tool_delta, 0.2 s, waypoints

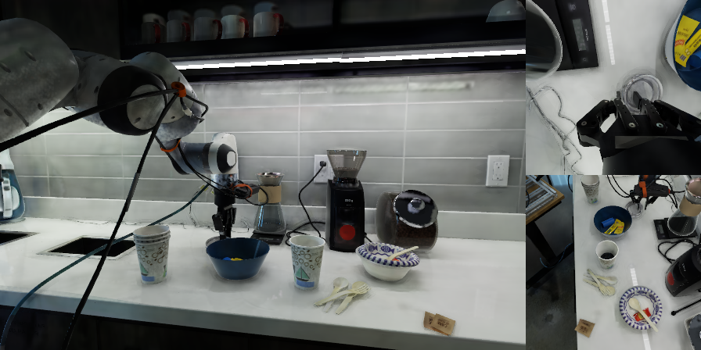R -128 305 890, 1 100 -1, -31 -1 -95, 33. Camera 347, 0 10 99, 100 0 0

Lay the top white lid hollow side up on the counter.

R499499501501498499501
